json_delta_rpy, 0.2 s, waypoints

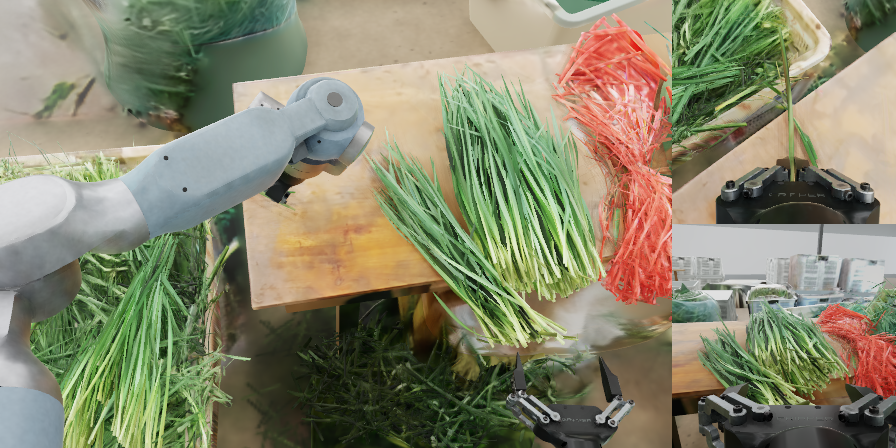R 416 -213 113, 95 15 -29, 16 -99 2, 104. L 609 228 36, 12 32 -94, 95 -30 2, 6. Camera 125 20 913, 46 10 -88, 21 -98 0

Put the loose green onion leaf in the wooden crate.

{"left": {"position": {"x": -37.8, "y": 43.5, "z": 1.9}, "rotation": {"roll": 1.3, "pitch": -0.7, "yaw": -7.5}, "grip": 0.00}}
